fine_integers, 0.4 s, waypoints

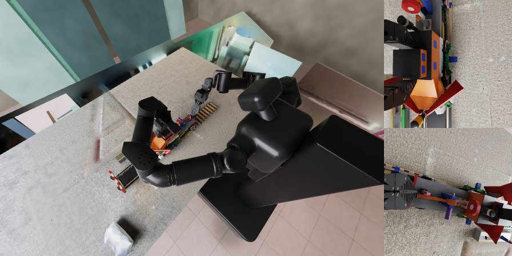R 423 6 129, 1 50 -86, 96 23 14, 0. L 424 265 170, 17 -1 -98, 0 100 -1, 60. Camera -38 468 996, 38 -36 -85, -70 -71 -1
42251,575,12861,-16745,-21996,-5999,0,42421,26475,17000,27,29668,-112,6000

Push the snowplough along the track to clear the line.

42035,419,11467,-16782,-21963,-5933,0,42413,26469,16998,43,29665,-116,5864
